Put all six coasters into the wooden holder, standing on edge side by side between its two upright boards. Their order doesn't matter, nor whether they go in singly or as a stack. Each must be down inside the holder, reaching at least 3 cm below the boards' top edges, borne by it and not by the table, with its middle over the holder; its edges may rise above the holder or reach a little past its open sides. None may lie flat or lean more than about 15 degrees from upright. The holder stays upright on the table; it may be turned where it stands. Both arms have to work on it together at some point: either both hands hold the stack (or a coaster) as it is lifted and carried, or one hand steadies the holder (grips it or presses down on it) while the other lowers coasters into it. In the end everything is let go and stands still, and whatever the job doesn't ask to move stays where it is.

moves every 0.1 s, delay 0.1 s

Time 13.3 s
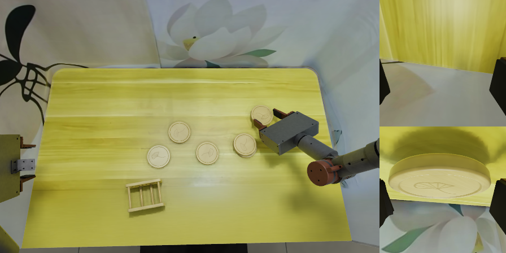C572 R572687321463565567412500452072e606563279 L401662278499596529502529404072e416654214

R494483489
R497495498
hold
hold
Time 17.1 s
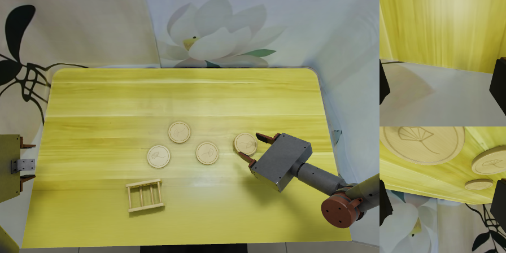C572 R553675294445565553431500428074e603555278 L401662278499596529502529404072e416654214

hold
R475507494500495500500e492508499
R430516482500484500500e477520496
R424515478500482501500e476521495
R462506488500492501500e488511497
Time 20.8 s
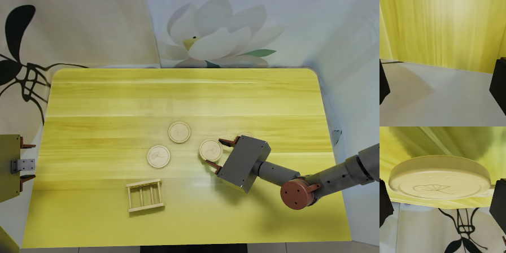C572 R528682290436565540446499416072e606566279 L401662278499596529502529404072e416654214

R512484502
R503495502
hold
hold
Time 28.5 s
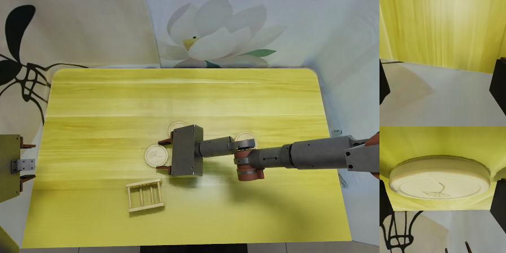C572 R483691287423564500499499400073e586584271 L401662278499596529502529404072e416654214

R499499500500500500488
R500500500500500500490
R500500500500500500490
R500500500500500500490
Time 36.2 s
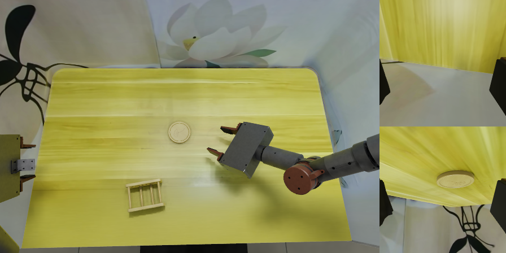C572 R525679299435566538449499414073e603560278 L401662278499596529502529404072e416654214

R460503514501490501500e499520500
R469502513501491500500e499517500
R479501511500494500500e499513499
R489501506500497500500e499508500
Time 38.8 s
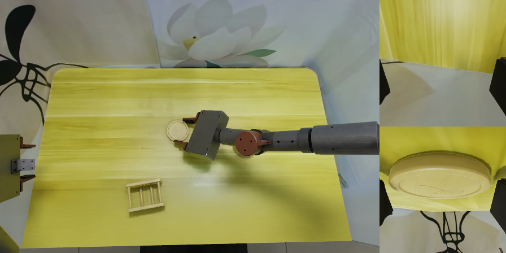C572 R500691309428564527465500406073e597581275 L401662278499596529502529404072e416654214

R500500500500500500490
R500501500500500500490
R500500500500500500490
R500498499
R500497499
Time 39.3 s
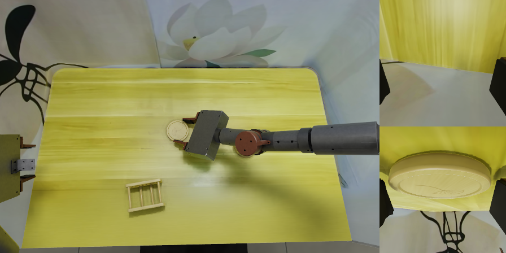C572 R500691309428564527465500406072e597581275 L401662278499596529502529404072e416654214

R500493500
R500487501
R500476501
R499467501
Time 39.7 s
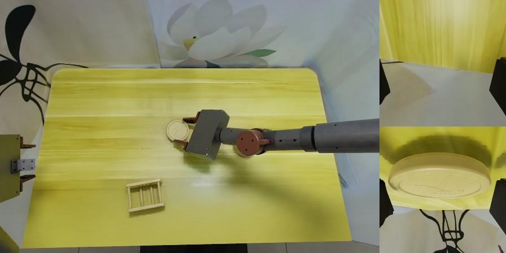C572 R500686308428565526465500406072e597575276 L401662278499596529502529404072e416654214

R499464502
R499464502
R500464502
R500463502
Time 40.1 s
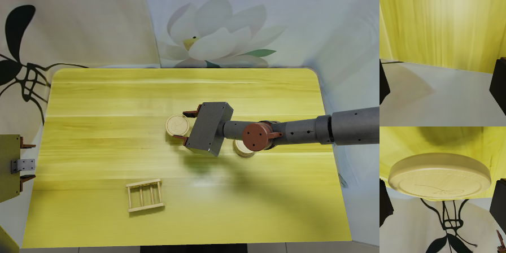C572 R500673308429565526465500406072e596563276 L401662278499596529502529404072e416654214

R499478502
R499493502
hold
Re504503501
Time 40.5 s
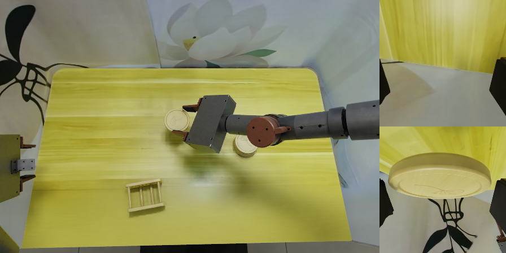C572 R500665309428564527465500406073e596555276 L401662278499596529502529404072e416654214

Re504503501
R504502500e504502501
R514509497499503499490e505501501
R528515494500507498490e505499501
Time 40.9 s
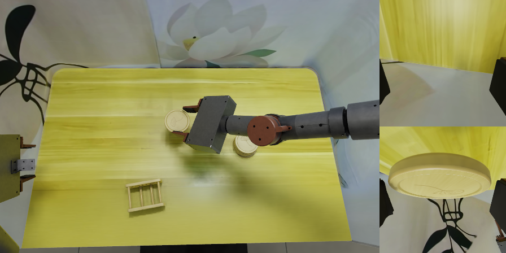C572 R501666308429565527465500406073e597555276 L401662278499596529502529404072e416654214

R540519490500509497490e506497502
R551521485500510496490e508496502
R559517485501512497490e509495502
R563512483500512498490e509495502
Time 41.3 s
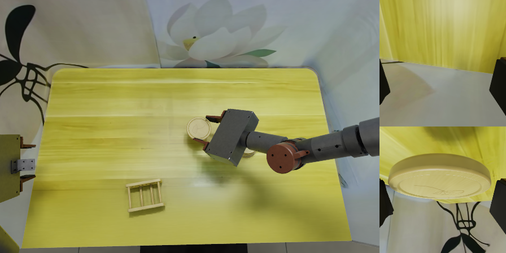C572 R520673304436567538451502413073e600554277 L401662278499596529502529404072e416654214

R564507482500511499490e509494502
R562501481500511500490e508495501
R558497481500510500490e508495501
R549494484500508500490e507496501
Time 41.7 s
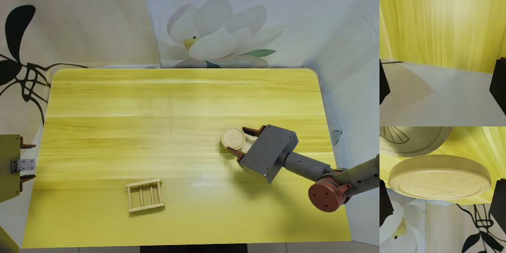C572 R546674297441565548437500423073e603551277 L401662278499596529502529404072e416654214

R537495489500506500490e505497501
R524497494500504499490e503499501
R513501498501502498490e502500500
R506502501501501497490
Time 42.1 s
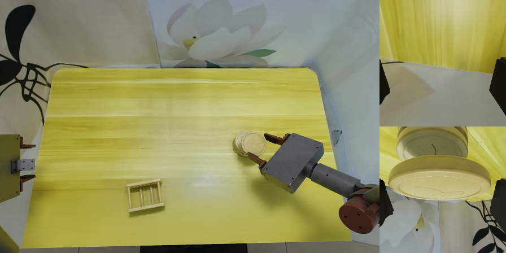C572 R558670293443563552431498427073e604550277 L401662278499596529502529404072e416654214

R504503502501501497490
R504503503
R505504502
R505503502
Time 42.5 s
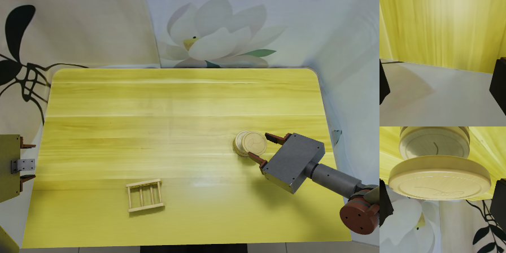C572 R559671292444564552431498428073e604550277 L401662278499596529502529404072e416654214

R503502501
hold
hold
hold
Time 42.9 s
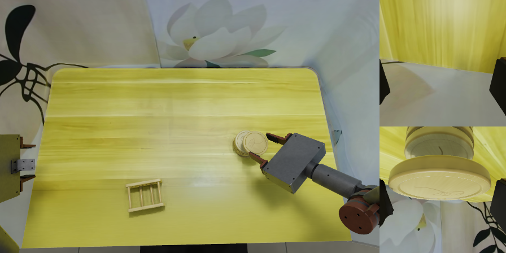C572 R559671293445564553431500428073e604550277 L401662278499596529502529404072e416654214

hold
R497504503
R494508506
R493509507
R493509507
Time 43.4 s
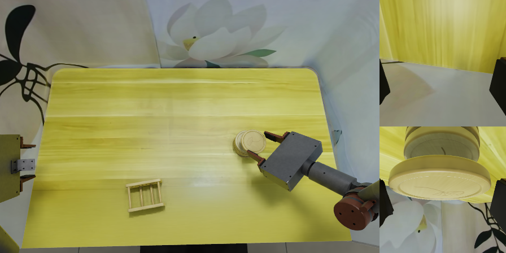C572 R558673295445564553431500428073e604552278 L401662278499596529502529404072e416654214

R495510505e506510502
R497511502e508511503
R499509501
R501507500
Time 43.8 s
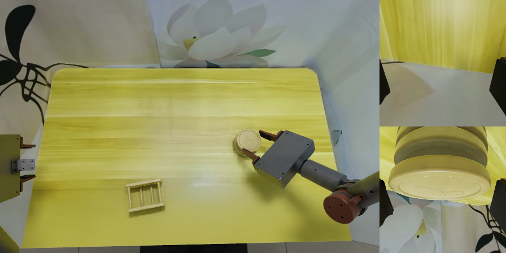C572 R556678296445564553430500428073e604556278 L401662278499596529502529404072e416654214

R500504500500500500514
hold
hold
hold
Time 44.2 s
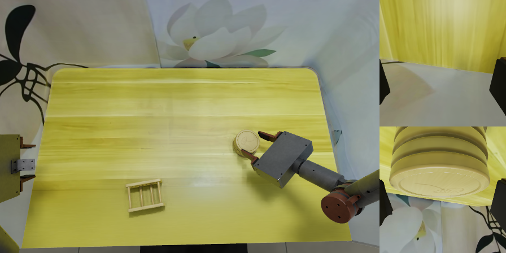C572 R556679296445564553430500428074e604558278 L401662278499596529502529404072e416654214

hold
R502498498
R503497497
R504492496
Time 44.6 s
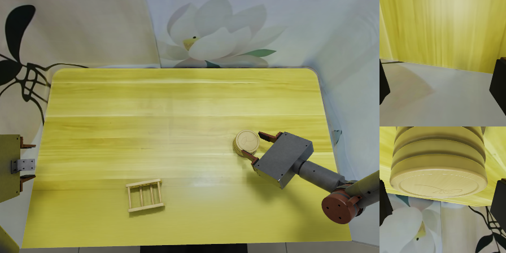C572 R556679296445565553430500428074e605556278 L401662278499596529502529404072e416654214

R505486496
R506476496
R506468495e509468496
R505464496
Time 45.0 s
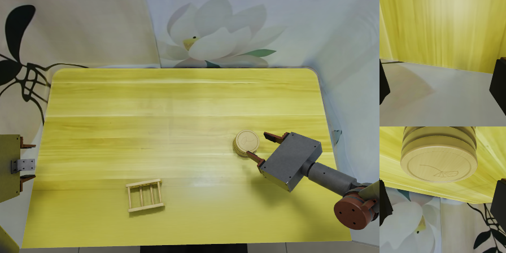C572 R558671293445565553431500428074e606550278 L401662278499596529502529404072e416654214

R505464496
R503479498
R501494501
hold
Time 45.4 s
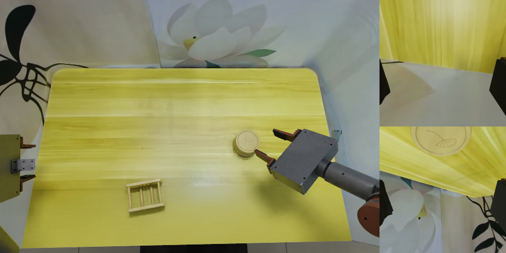C572 R560660292445564553431500428074e609539275 L401662278499596529502529404072e416654214

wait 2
R498501499499500500500e500499500
R494503497497499501500e499499500
R489506494495497502500e498501500
R485509492493496502500e498502500
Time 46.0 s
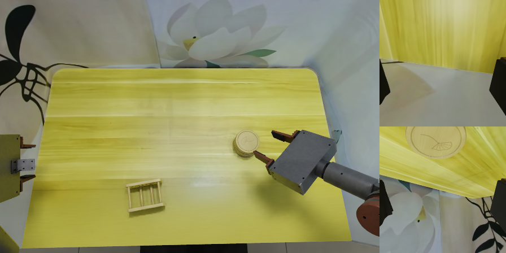C572 R559661291444566550432497427074e609539275 L401662278499596529502529404072e416654214

R481512489491496502500e497502500
R478513487490495502500e496503500
R478515484488494501500e495504500
R479516482487493500500e495504500
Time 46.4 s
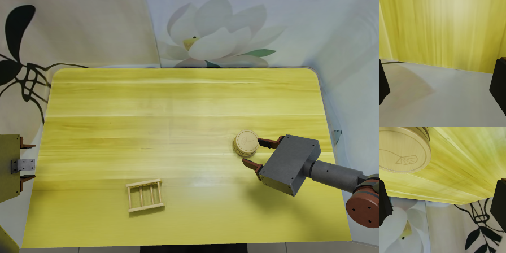C572 R549667284438572533438482424074e607540275 L401662278499596529502529404072e416654214

R480517481487493499500e495505500
R484518481486493497500e494505500
R488518482486493495500e494504500
R493517484488493492500e494505500
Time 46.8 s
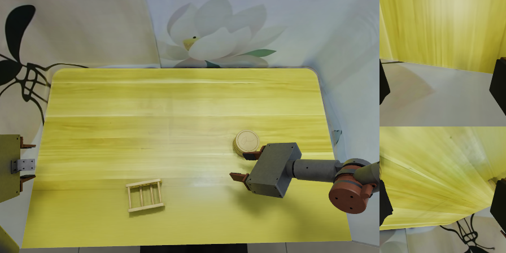C572 R543674277439578512445469423073e605542275 L401662278499596529502529404072e416654214

R498517486488494490500e494505500
R503517490489495489500e493506500
R510516494491496487500e493506500
R514514499492497485500e493505500
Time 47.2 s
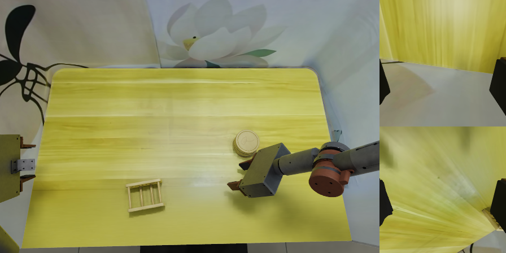C572 R544682271453588493446464424073e602544275 L401662278499596529502529404072e416654214

R517512503494498485500e495506500
R519510508496499484500e495506500
R523508511498500483500e494505500
R522505515500500484500e494505499
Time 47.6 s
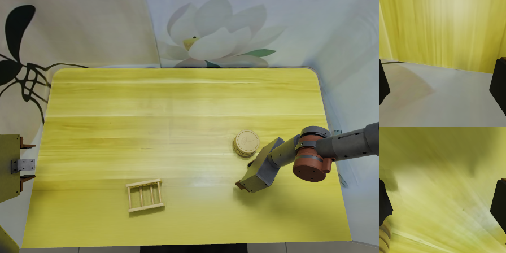C572 R553688273480597484438475425073e599546275 L401662278499596529502529404072e416654214

R523503516500501485500e495505500
R522500517501502486500e496504500
R520498516502502487500e496503499
R516497515503503489500e496502499
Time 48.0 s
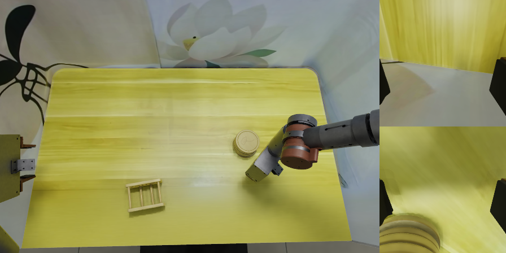C572 R562688280499599485433488426073e597548275 L401662278499596529502529404072e416654214

R513497512502502492500e497502500
R509498509502501494500e498502500
R505499505501501497500e499501500
Re500500500
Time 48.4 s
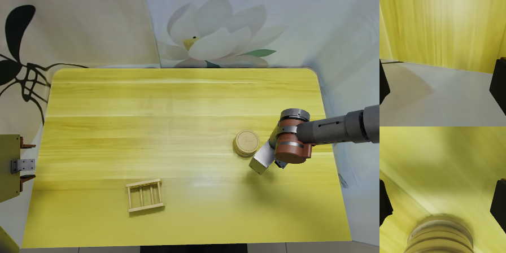C572 R567687285511599488431499428073e596548275 L401662278499596529502529404072e416654214

hold
hold
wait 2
L502501502e500500500
L508502507500501498500e501500501
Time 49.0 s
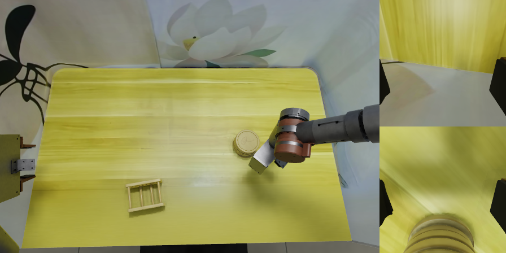C572 R567687285511599488430499428073e596549275 L401662278499596529502529404072e416654214

L517505512501502496500e501499502
L525507518501502493500e502499501
L534509522500502491500e502498504
L544512524500503489500e503498504
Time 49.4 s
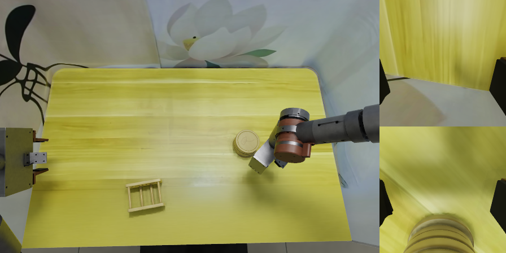C572 R567687285511599488431499428073e596549275 L411665285509595529503529404072e416654214

L552513523499503486500e504498504
L561513522497502483500e504498505
L568513518495501481500e504497506
L573512513492499479500e505497506
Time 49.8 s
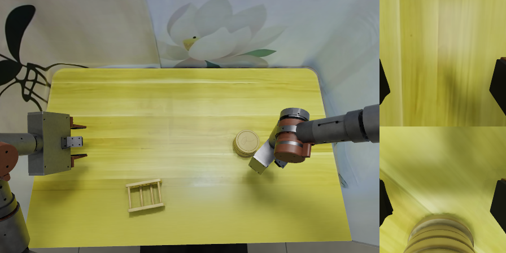C572 R567687285511599488431499428073e596549275 L438671296534590526508525403072e418653216

L578510508489498477500e505497506
L580506503487497475500e505497506
L579502498484495474500e505497506
L577498494479494475500e505496507
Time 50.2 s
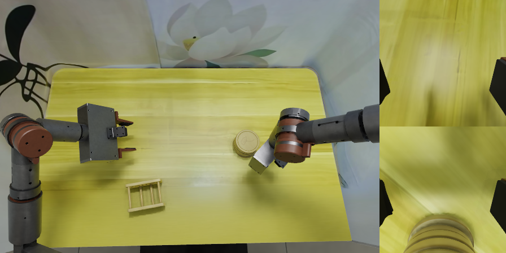C572 R567687285511599488431499428073e596549275 L468674298562577515518505402072e420652219

L573494492476493475500e506496508
L567490492474491476500e505496506
L561488493471490477500e505496506
L554486496470490478500e505496507
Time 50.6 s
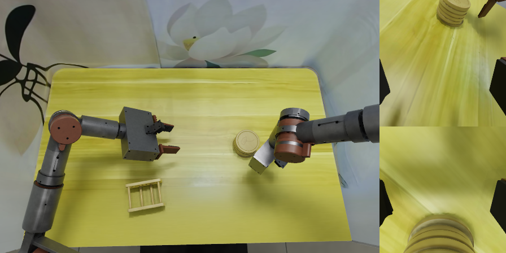C572 R567687285511599488431499428073e596549275 L500670296586550501524460412072e422650221

L546485500469490480500e505496506
L538487503468490483500e505496506
L531489506469490485500e505497505
L525493509470491486500e504497504
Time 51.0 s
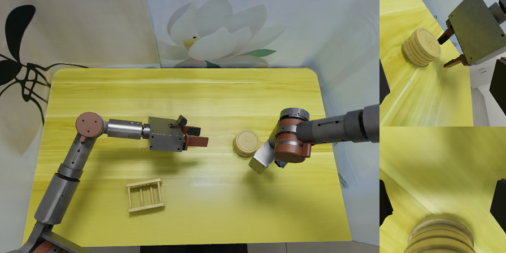C572 R567687285511599488431499428073e596549275 L520664298598519500517415451072e424649224

L520495511472491488500e504497504
L515498511476492491500e503498503
L511500510479493492500e502498503
L508501510483495494500e502498503
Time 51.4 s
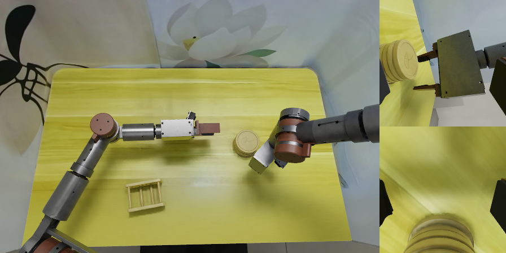C572 R567687285511599488431499428073e596549275 L527662303599504509505401489072e426648226

L505501507488496496500e502498503
L503500504493498497500e501500500
Le501499501
hold
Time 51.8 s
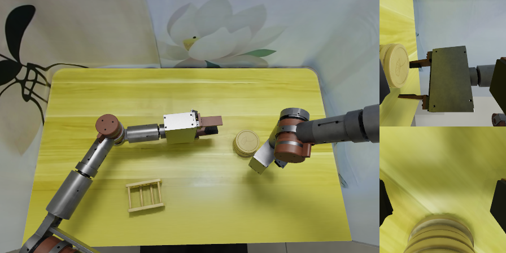C572 R567687285511599488431499428073e596549275 L529663305599501513501400501072e426647226

hold
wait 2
R497504503
R494509506
R494511506
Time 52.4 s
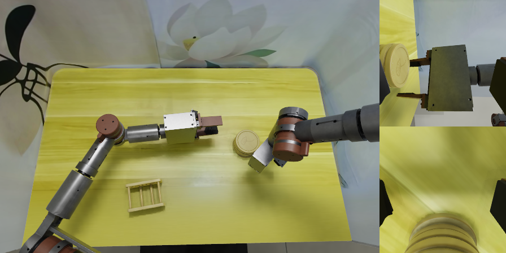C572 R567688286511599489430499428073e596551275 L529663305599501513501400501072e426647226

R494511506
R494510505
R494508505e505516503
R494506506e507516503
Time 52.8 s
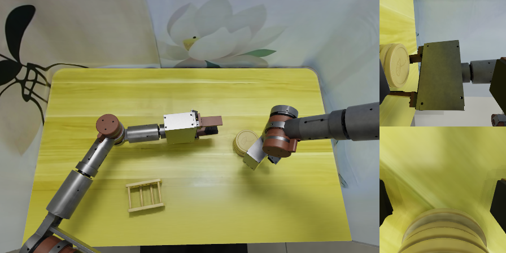C572 R563692289511599488431499428073e595556276 L529663305599501513501400501072e426647226

R492504506
R492502506
R492501507
R492501507
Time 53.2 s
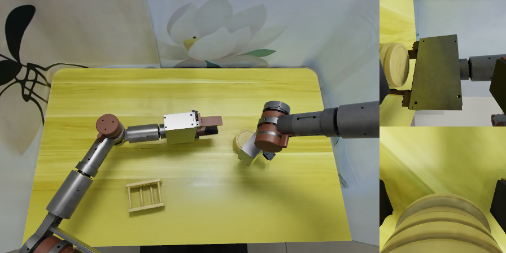C572 R561693292511599489431499428073e596561276 L529663305599501513501400501072e426647226

R494501504e504510501
R497501502e506508502
R499501500500500500488
R500500500500500500488
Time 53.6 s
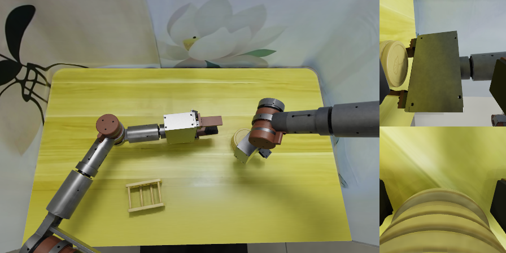C572 R559694293511599488431499428073e596564276 L529663305599501513501400501072e426647226

R500500500500500500490
R500500500500500500490
R500500500500500500490
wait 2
R500498500
R500496500
R500492500e507498502
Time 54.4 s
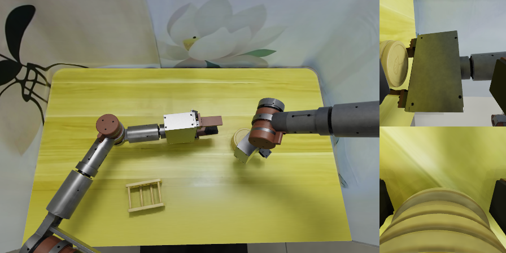C572 R559693293511599488431499428072e596563276 L529663305599501513501400501072e426647226

R500490501e509497502
R499485503500497500490
R498481504500495500490
R497477506500493500490
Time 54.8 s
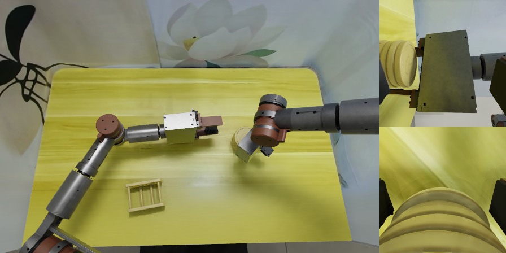C572 R559688294512599489433499426072e598561277 L529663305599501513501400501072e426647226

R498475507500490500490
R497474509501489501490
R497474509501488500490
R498476509500488500490
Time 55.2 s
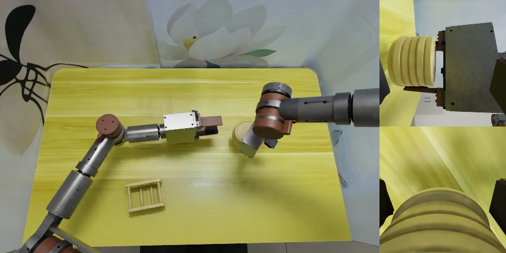C572 R558678297513599491446499416072e599554276 L529663305599501513501400501072e426647226

R497478509500489500490e507492500
R498483507500491500490e506495500
R498489505500493501490
R499494503501497500490
